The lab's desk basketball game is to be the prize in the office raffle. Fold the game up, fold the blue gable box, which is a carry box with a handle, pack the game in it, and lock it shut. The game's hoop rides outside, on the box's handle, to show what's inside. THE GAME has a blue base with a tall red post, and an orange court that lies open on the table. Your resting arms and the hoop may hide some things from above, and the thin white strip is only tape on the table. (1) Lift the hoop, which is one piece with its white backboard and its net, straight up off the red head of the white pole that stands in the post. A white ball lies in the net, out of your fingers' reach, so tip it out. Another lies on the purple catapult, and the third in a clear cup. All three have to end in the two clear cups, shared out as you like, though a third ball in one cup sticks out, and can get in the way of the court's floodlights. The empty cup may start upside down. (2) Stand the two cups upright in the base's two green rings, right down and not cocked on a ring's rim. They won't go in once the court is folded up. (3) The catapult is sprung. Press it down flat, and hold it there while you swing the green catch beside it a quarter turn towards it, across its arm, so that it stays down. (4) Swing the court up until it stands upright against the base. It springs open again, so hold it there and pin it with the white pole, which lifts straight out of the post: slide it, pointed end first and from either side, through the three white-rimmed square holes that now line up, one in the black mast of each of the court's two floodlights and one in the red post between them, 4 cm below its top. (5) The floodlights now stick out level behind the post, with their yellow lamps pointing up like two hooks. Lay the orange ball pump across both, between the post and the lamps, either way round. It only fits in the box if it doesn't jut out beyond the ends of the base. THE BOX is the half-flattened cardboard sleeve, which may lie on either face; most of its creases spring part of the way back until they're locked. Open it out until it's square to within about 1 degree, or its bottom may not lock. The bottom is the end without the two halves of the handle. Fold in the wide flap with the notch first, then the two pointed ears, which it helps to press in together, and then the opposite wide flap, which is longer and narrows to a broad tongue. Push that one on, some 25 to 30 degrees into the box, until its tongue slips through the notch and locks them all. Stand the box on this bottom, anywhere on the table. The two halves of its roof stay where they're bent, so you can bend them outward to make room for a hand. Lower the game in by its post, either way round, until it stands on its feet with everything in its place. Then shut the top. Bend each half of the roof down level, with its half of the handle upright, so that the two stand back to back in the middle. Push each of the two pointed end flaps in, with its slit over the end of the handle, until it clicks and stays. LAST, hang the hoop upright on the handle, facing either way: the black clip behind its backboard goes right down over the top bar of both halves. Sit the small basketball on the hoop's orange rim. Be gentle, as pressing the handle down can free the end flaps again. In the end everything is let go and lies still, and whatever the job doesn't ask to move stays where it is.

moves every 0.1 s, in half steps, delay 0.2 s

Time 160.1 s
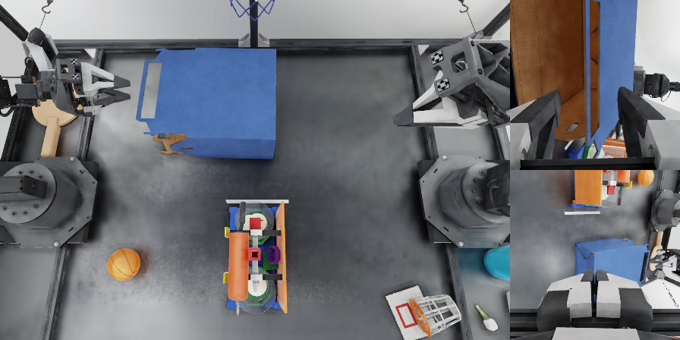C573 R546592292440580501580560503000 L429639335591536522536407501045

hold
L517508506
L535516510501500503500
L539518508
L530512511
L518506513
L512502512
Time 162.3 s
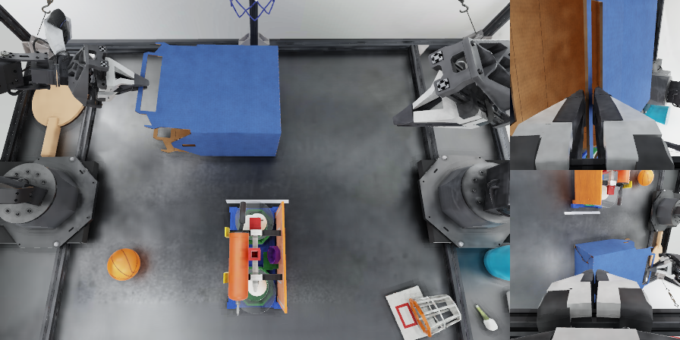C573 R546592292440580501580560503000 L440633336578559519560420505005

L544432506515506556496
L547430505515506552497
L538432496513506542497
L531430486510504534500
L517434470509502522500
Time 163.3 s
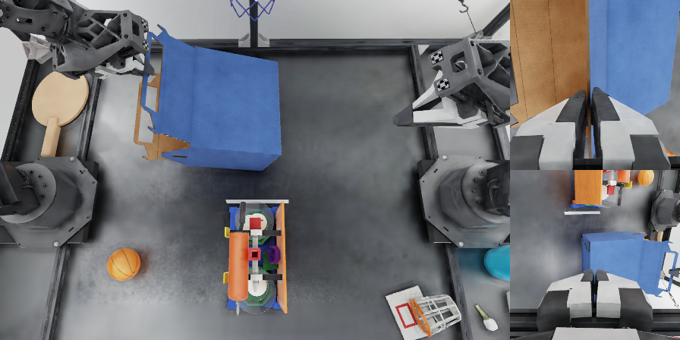C573 R546592292440580501580560503000 L451606321538590520592461502002

L505456449
L516460463507500499498
L532466480507500499498
L546470492
L564476500504500500498
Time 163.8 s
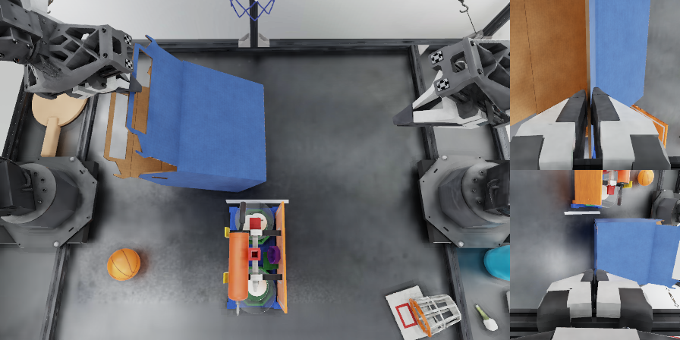C573 R546592292440580501580560503000 L453599311537590521592461501002

L576478504
L581480507
L584486506
L555492505
L527498504
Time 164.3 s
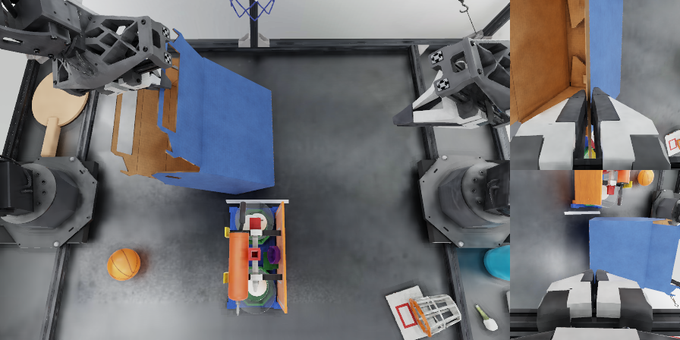C573 R546592292440580501580560503000 L468595310537590522592461502002

L509496504
L507494504
L507494504
L505494504
L502494505
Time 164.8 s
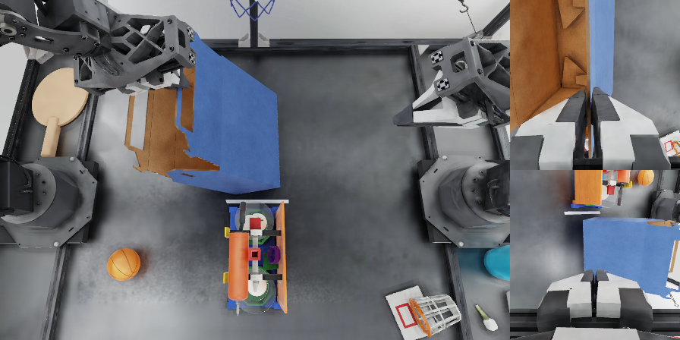C573 R546592292440580501580560503000 L471595310537590522593462501002

L502496505
L502496505
L503498504
hold
hold
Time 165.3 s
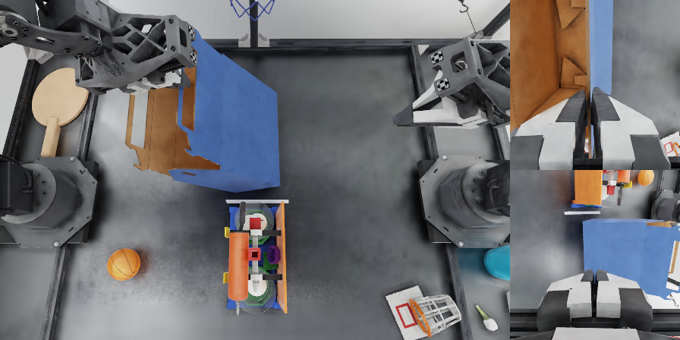C573 R546592292440580501580560503000 L472594311537590523592462501002

hold
hold
hold
hold
hold
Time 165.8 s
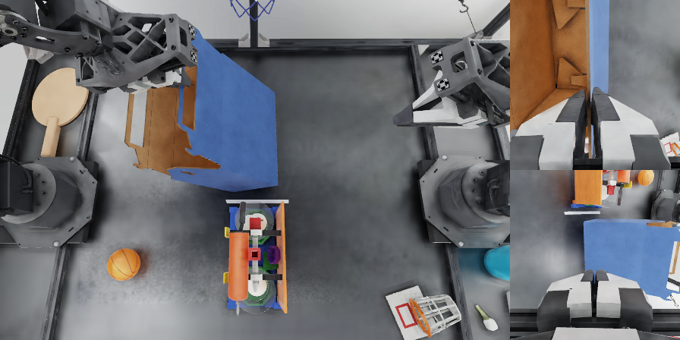C573 R546592292440580501580560503000 L472594311537590523592462501002

hold
L519502498498500504498
L538502496
L550502493496500505498
L555506492496502505498
L556506490494502504498
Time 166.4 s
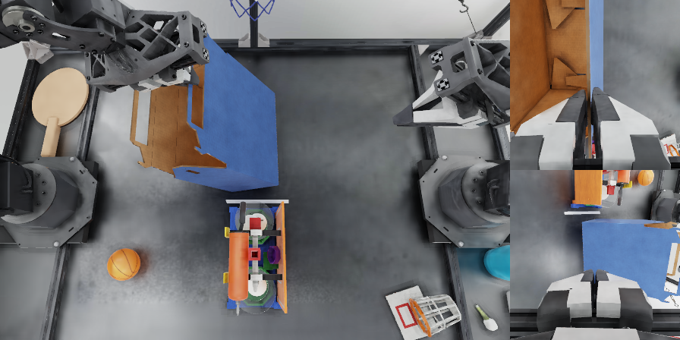C573 R546592292440580501580560503000 L478594311536591523593463501002

L557508488494504504498
L557508488496502505498
L556508490496502505498
L556510490
L556512490498502504498
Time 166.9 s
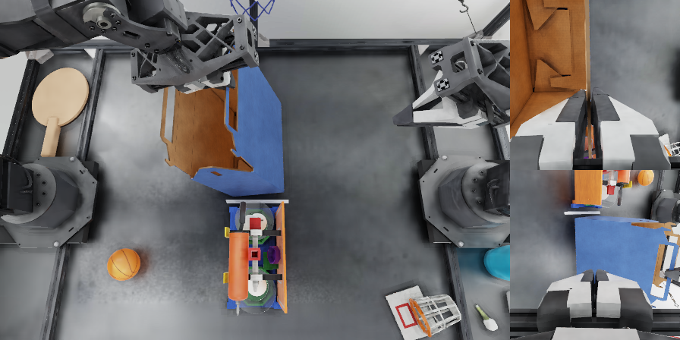C573 R546592292440580501580560503000 L490596311534592520594466501002

L554512491
L551512492498500504498
L548512492
L547512494498500504498
L541512493
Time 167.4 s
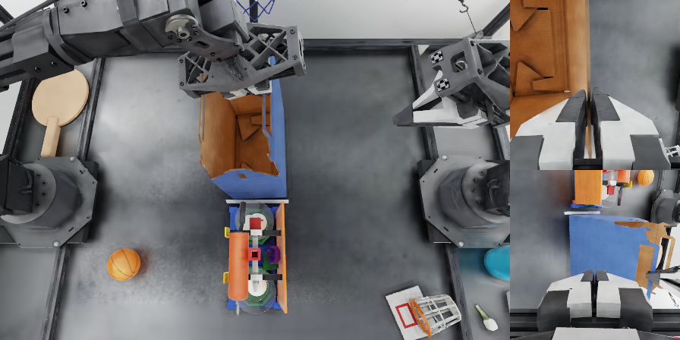C573 R546592292440580501580560503000 L503600310531593519595468501002

L536510495
L530506493499500502498
L528504494
L516502495
L504500493
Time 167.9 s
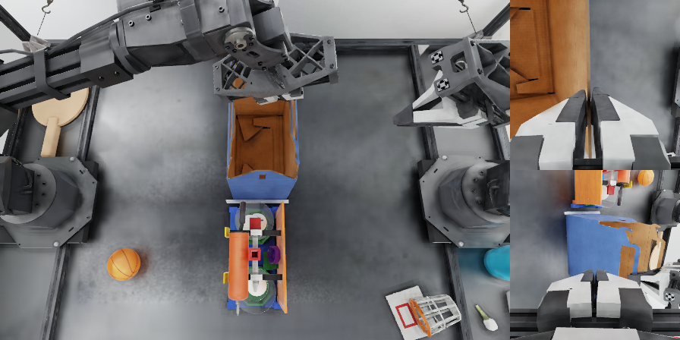C573 R546592292440580501580560503000 L512603310530594519595469501002

L496500494501500503524
L495500493501500503524
L495496493499500502517
L495492496
L495492496
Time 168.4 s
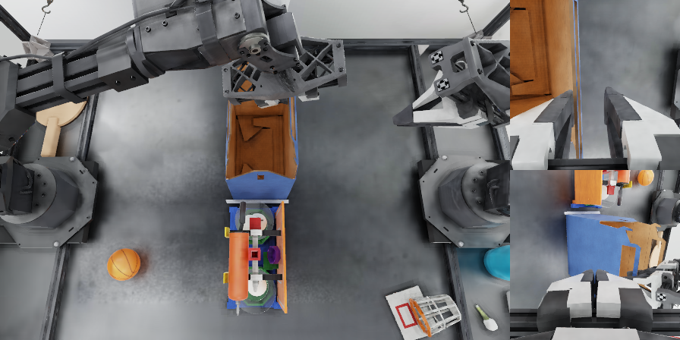C573 R546592292440580501580560503000 L513604310529594519596471501025

L496492498
L498492499
L492474494
L487456489
L482444487
L481438489
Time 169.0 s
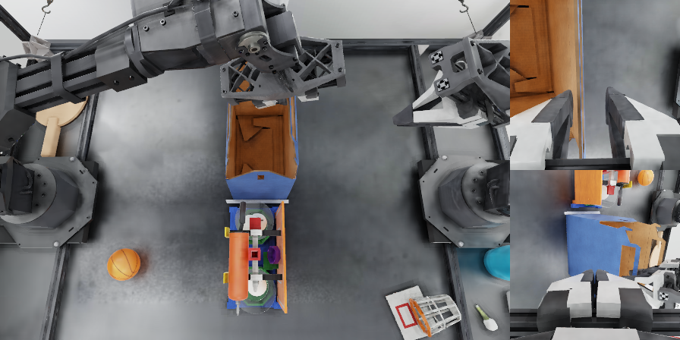C573 R546592292440580501580560503000 L512602309528594518596471501025

L486454493
L490474497
L496486500
L496488503
L496490503
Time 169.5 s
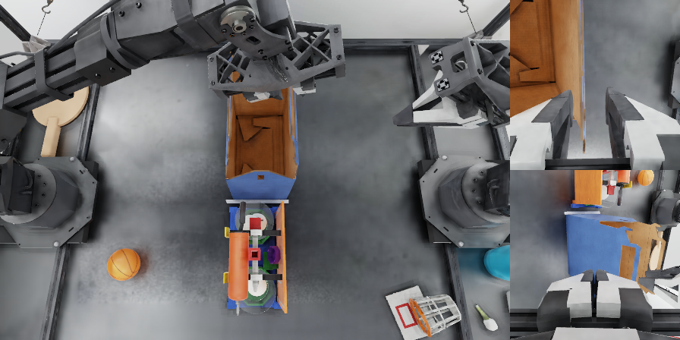C573 R546592292440580501580560503000 L510595308528594518596471502025

L496490503
L496490503
L499494502
hold
hold
hold
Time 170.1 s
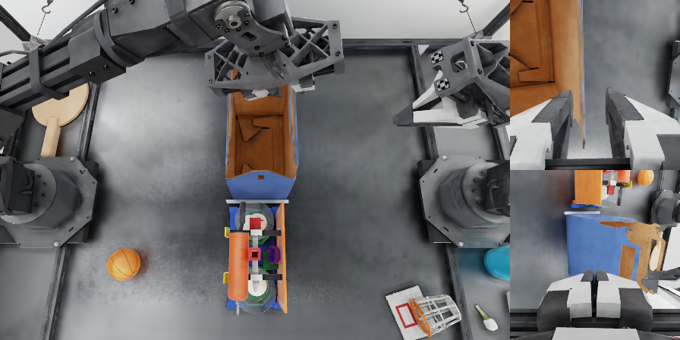C573 R546592292440580501580560503000 L510594308529594518595470502025

hold
R453508506502502492500 L479502512496504498489
R403514511503502484500 L455506523492506494489
R371520508505502480500 L441506534488504492486
R366518505507502481500 L439510542488500492491
R367514508509504482500 L439516539488500492490
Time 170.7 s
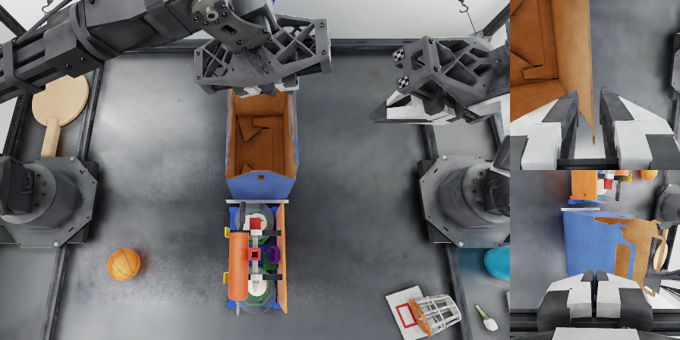C573 R533594294447585503585553502000 L504593309533593514594467498010

R368512506508504484500 L436518535488500492495
R407508503507502490500 L457518524492500494500
R445504500505500494500 L480518514495498497500
R472506498 L496532503
R480514495 L502546501
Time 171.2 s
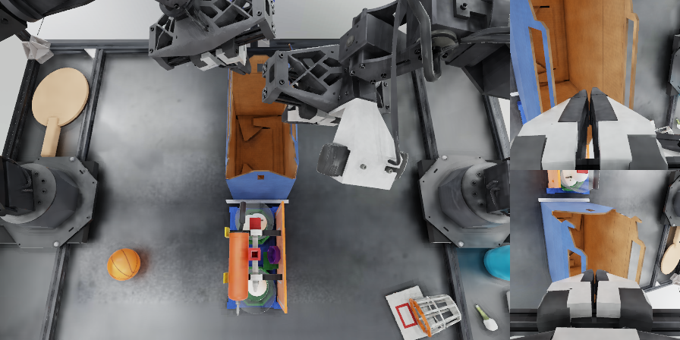C573 R507600297459591509591541503000 L493594316539592509592461500000

R486524493 L509560500
R488534492 L512566499
R512526490 L496550498
R531512491 L480534499
R546498492 L465520498
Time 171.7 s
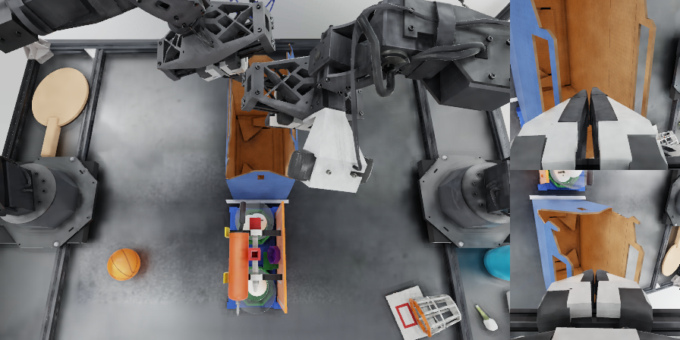C573 R505607297459591510591541503000 L494602316539592509592461500000

R553490492 L460514500
R555490493 L458516504
R555490496 L458518504
R559494498 L451520505
R563500500 L446524505
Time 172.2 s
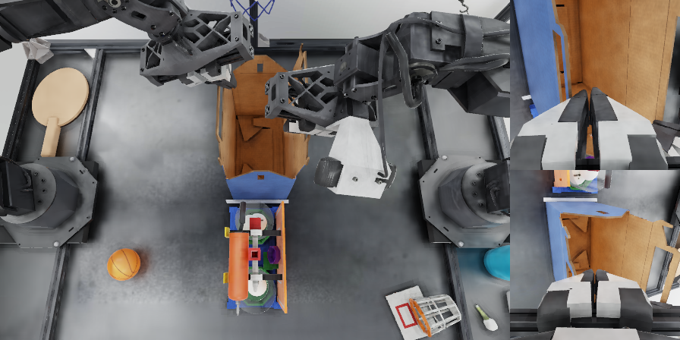C573 R514607296459591509591541503000 L485602316539591509592460499000

R564504500 L446528505
R562510501 L447534503496498505500
R551512501 L456534503496498505500
R543512499 L465534503496498505500
R528508498 L480528504
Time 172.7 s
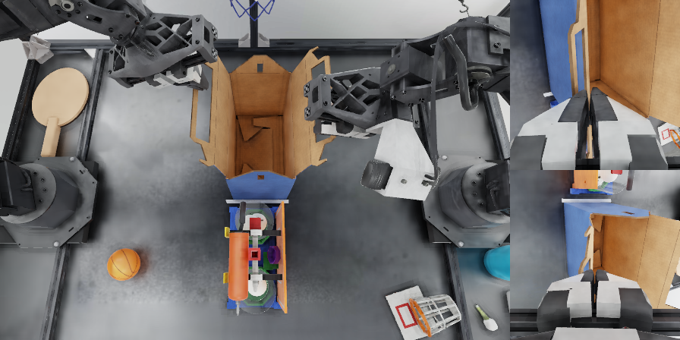C573 R525608296458590509591542503000 L475604316540591509592460499000

R518504500 L491526505
R511502501 L498522504
R509500500 L501522503
R509500500 L501522503
R509500500 L501522503
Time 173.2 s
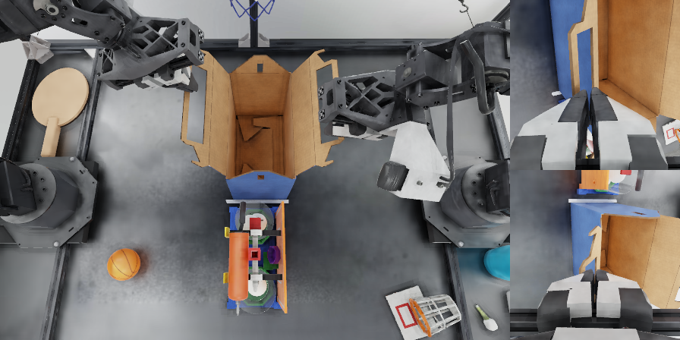C573 R527609296458590509591542503000 L472605316540591509592460499000

R506500501 L500520504
L501516503
L501510503
L500504500
L500502500
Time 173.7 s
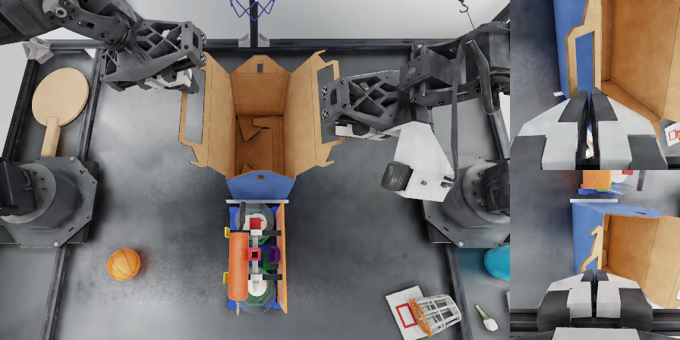C573 R528609296458590510591542503000 L472607316538592508592462501000

hold
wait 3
R504500500 L496498500
R507498499 L491498500
R508494502 L491494500
R508490502 L489488499
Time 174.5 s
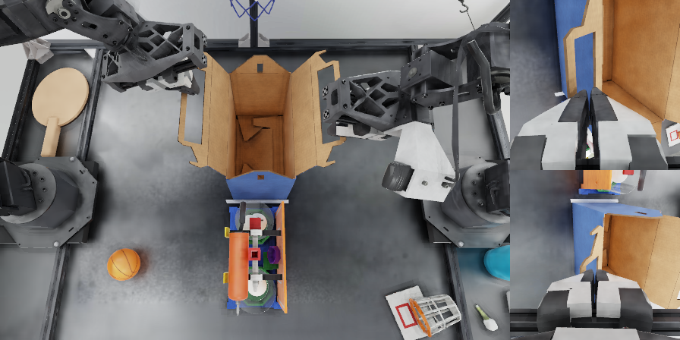C573 R529609296458590510591542503000 L472608316537592507593462501000

R508458502 L491456496
R509428500 L491430496
R510422503502500505500 L497412492502504496500
R514436503501500507500 L500410487504506495500
R522460506502500510500 L501436485506508496500
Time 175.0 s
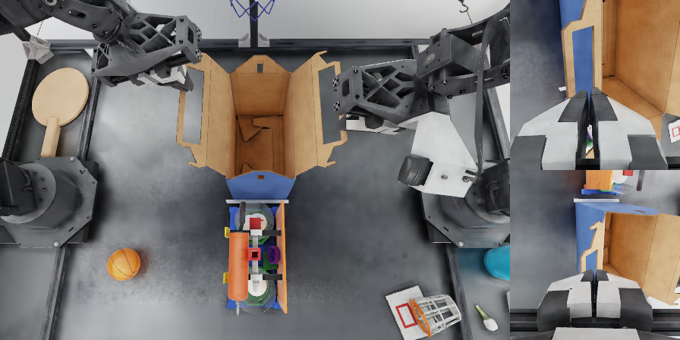C573 R532600296458590509591542504000 L470599316536593507593464500000

R525474508501500512500 L503460484506510496500
R527490509495502511500 L507476481508514497514
R522504509488502505500 L507482477508516497509
R512510508486502502514 L512486461513528497511
R505512504487500500506 L518488449519538498505
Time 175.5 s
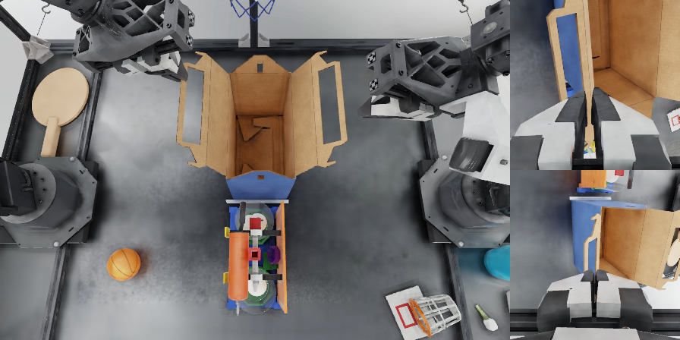C573 R537596297452588508588548502000 L471595313536593507593464492010

R497522505468502498500 L523488435521544499511
R496532509448504497500 L522490428521546499508
R495540520436514500500 L524490420521546499512
R492540516432516502505 L527488418521544499508
R492538512434520508506 L529488409521544499512
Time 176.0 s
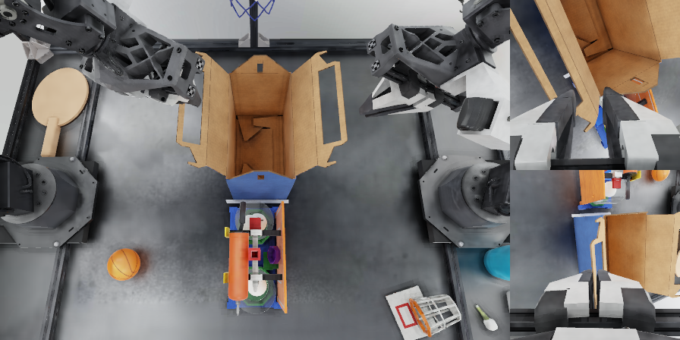C573 R538600300452586485588546486003 L475594300539592508585468459024

R491536509434524512505 L534486408521546497508
R491534509437530516500 L537488407520546496512
R490532511440532517500 L537490407520546496509
R489530513444536519500 L536498404521548494510
R489530513446540520500 L537506402523550494506
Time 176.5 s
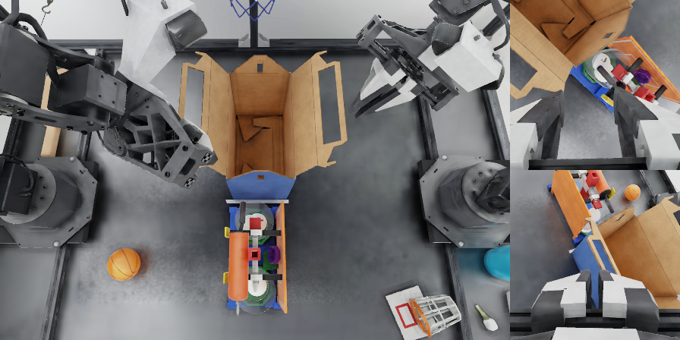C573 R537608304439568459577539449006 L481594281540591508565477428042

R491530513447546521500 L538528400526558493500
R492530516447550521500 L539548399526564493500
R491528518452554521500 L532584411523562494500
R491528518454556522500 L524610425523558494500
R493528519458560522500 L517614446519544494500
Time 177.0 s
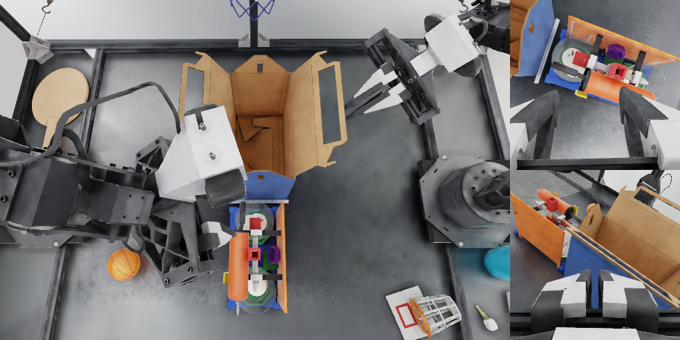C573 R535614307416541465547523415006 L489604260547588505526492404047

R495528520459562520500 L511608459514536494500
R497518512471540513500 L505566476508520497500
R496508498486516506500 L502524487504510497500
R496502494495502502500 L501500494
R495502491 L501496494
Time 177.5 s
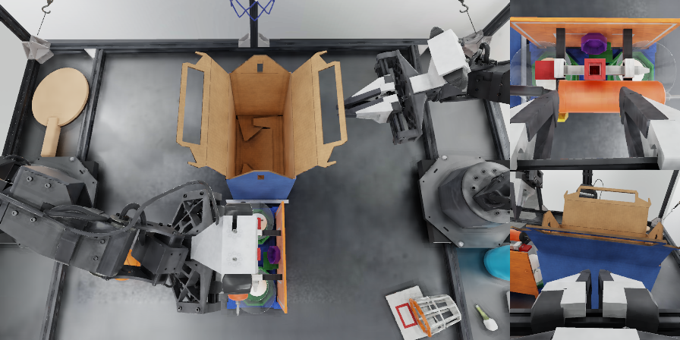C573 R534619311404526491511505401006 L491624253549587503503502400047

R495502491 L501494494
R495502491 L501494494
R497502492 L501494494
R498502495 L500496496
R499502497 L501496498
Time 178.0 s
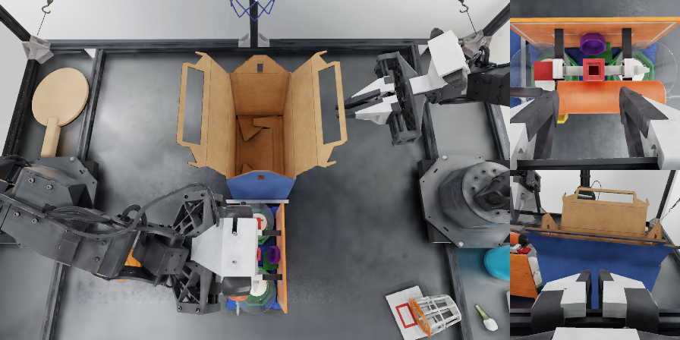C573 R534619310404525490511504401006 L491624253550587503502502400047

L500496500
hold
L500496500
L500496500
L500496500
hold
L513522500
L530544499
L530552499
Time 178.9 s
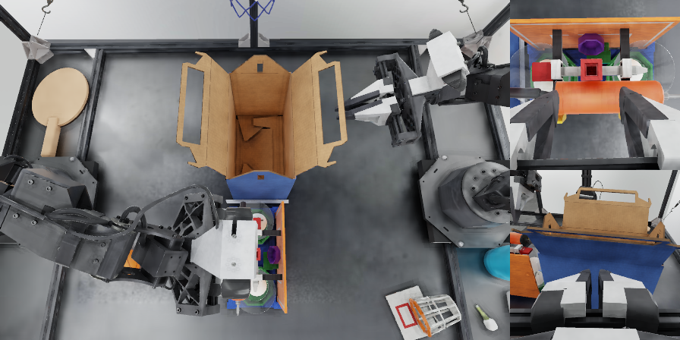C573 R533619310404525490512504401006 L491623252551586502501502400047

L523550503
L516538508
L513530511
L508526511
L507522508
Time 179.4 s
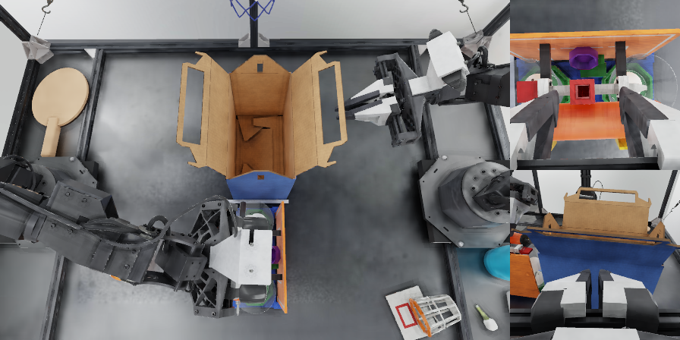C573 R533619310404525490512504401006 L496631251551586501500502400047

L505518509
L503516508
L503512508
L502512510
L502510510
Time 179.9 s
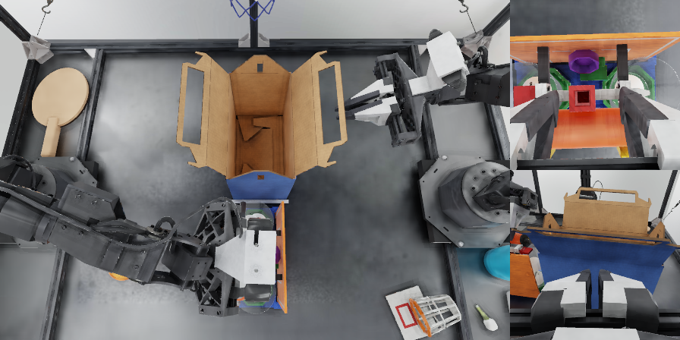C573 R533619310404525490512504401006 L497632251551586501500502400047

L502510510
L501508507499496502460
L500506504499498502460
L499504502500500500466
L498502499500500500481
L500500500500500500481
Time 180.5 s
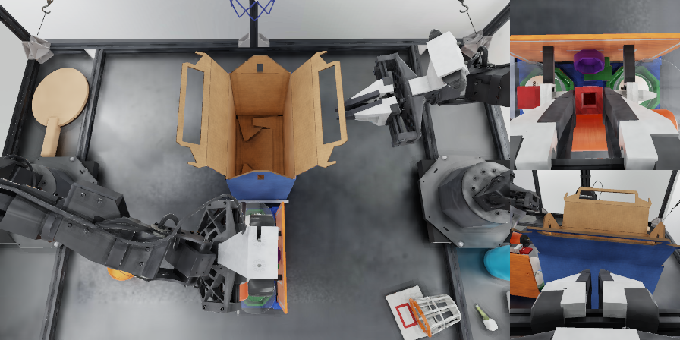C573 R533619310404525490512504401006 L497633252550586502501502400020

L500500500500500500481
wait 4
L501482498
L501464494
L506436492
L512412488
L519392485498502495490
L521380484497502492490
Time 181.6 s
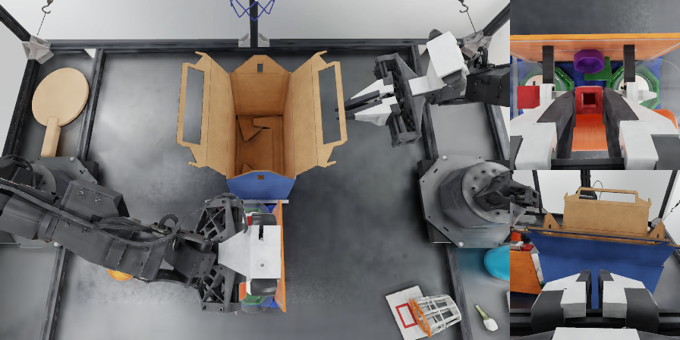C573 R533619310404525490512504401006 L497629252547588504503503400020

L517376484497502492490
L513376486497502492490
L508378488497502492490
L504378491497504492490
L503378495499504493490
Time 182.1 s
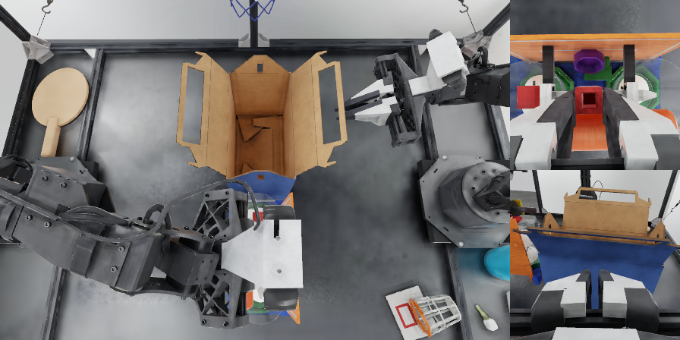C573 R533619310404525490512504401006 L500609251547588504503502400020

L504380497498502495490
L501386498
L500384500498502495490
L501388512498502495490
L500392522498500495490
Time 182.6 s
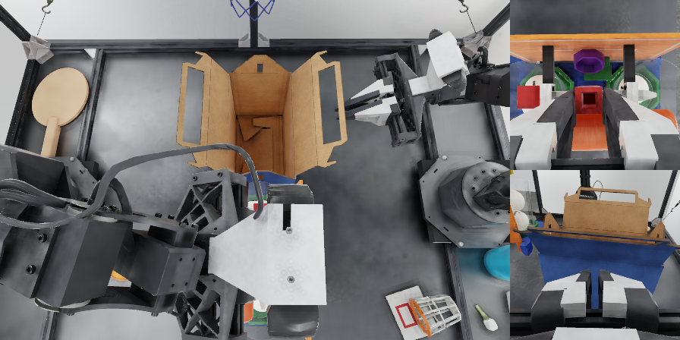C573 R533619310404525490512504401006 L500586251548588503501502400020

L499412547498500495490
L498428564499500493490
L497452579499500493490
L497466583498498495490
L494472584496500494490
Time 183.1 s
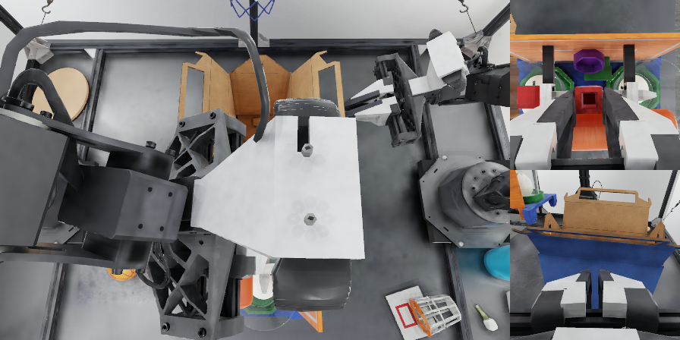C573 R533619310404525490512504401006 L501575261548588503501502400020

L490470580497500492490
L487470581497500492490
L486466578497500492490
L486468578499500493490
L485468575500502491490
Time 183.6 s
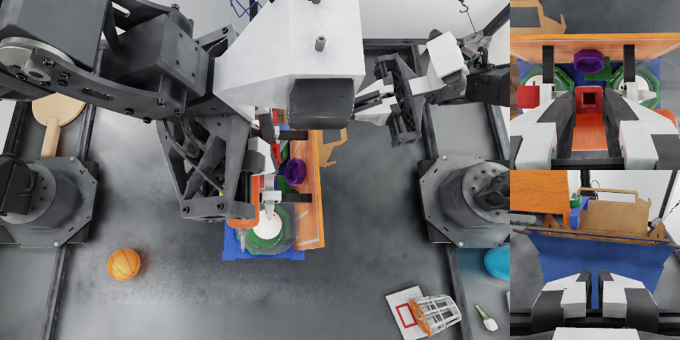C573 R533619310404525490512504401006 L502576281547588502502502400020

L487468576500502491490
L487468576500500491490
L489468577498500490490
L490468575499502493490
L494474575499502493490
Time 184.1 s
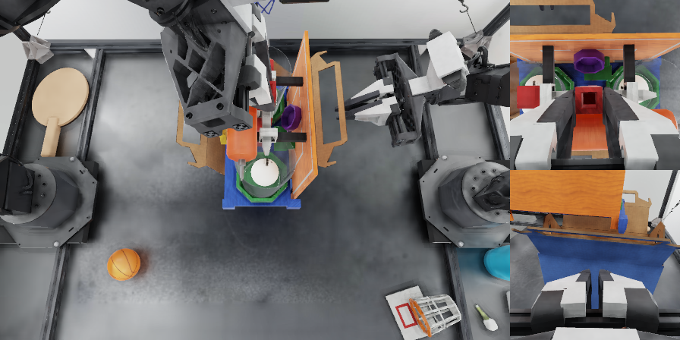C573 R533619310404525490512504401006 L500575300548588502502502400020

L497476574499502493490
L498476546499500493490
L497476516499502493490
L499476493501504494490
L502476483501506494490
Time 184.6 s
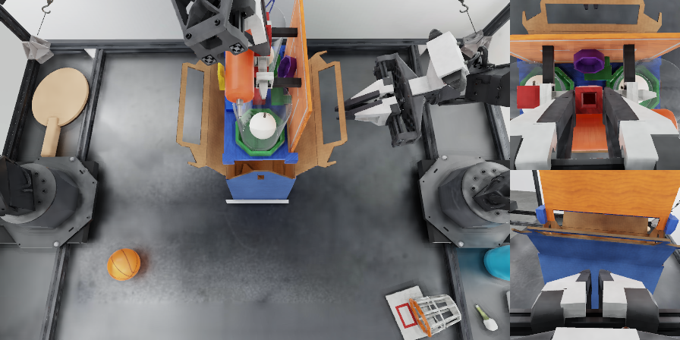C573 R533619310404525490512504401006 L500575313548588503504501400020

L500478487501504494490
L500478487501504494490
L500480487501504494490
L498482490
L498484495
